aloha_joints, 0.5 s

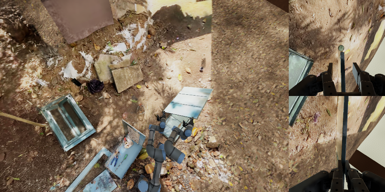R joints -184 -86 -134 12 96 -124, -144 -792 603, 5 -88 -47, 51 -38 77, 7. L joints -158 -153 -56 -7 87 -108, 229 -730 402, 25 -77 -58, 48 -42 77, 39. Camera 129 15 2518, 22 -35 -91, -85 -53 0
[-2.765, -2.670, -0.979, -0.115, 1.520, -1.881, 0.45, -3.217, -1.506, -2.346, 0.216, 1.680, -2.162, 0.08]

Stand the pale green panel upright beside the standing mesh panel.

[-2.768, -2.702, -0.929, -0.134, 1.523, -1.883, 0.45, -3.217, -1.506, -2.346, 0.216, 1.680, -2.162, 0.00]
